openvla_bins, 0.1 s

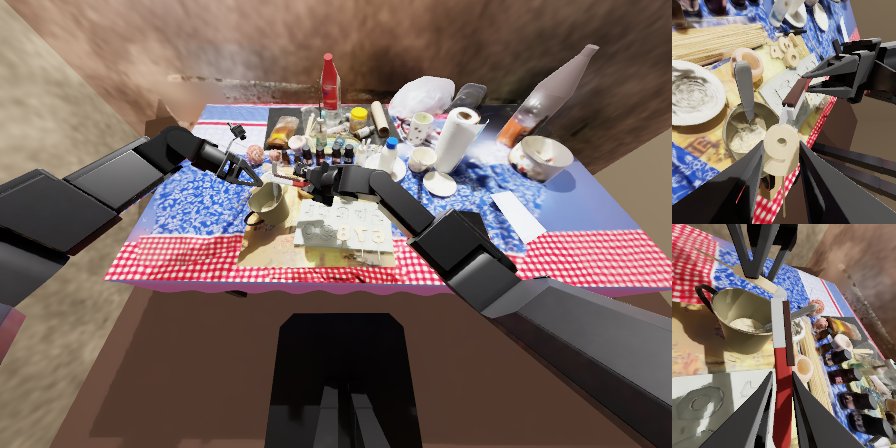R -87 -110 543, -74 -10 66, 21 -98 8, 21. L -216 -113 511, 70 37 61, 57 23 -79, 37. Base. Camera 546, 0 -50 -87

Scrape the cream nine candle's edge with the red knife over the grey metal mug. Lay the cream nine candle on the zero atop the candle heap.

129 129 127 127 127 128 0 128 128 128 128 128 128 0 128 128 128
